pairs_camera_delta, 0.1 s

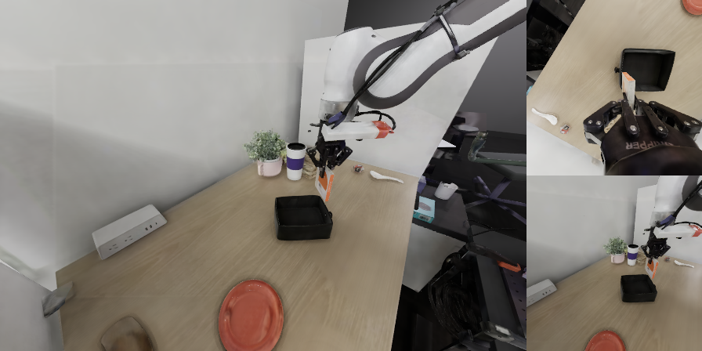R 194 -7 540, 3 85 53, -100 6 -3, 14. Camera 463, -4 -85 -53

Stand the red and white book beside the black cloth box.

position x=+15 y=-19 z=+31 rotation rx=+0.2 ry=+0.0 rz=-0.1 grip=-14
